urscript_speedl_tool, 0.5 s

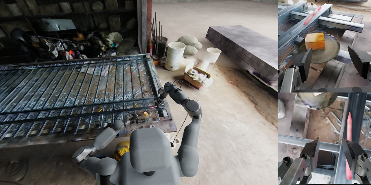R 156 1011 756, -35 93 -10, -28 -1 96, 38. L 11 1040 646, 75 40 53, 58 0 -82, 57. Camera 1153, -2 71 70, 100 3 0

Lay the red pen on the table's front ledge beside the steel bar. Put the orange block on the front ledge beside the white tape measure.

speedl(in_tool([-0.024, 0.048, 0.002, 0.00, -0.04, 0.00]), a=5) # right
rq_move(160) # right
speedl(in_tool([0.011, -0.024, 0.025, 0.07, 0.03, -0.03]), a=5) # left
rq_move(97) # left
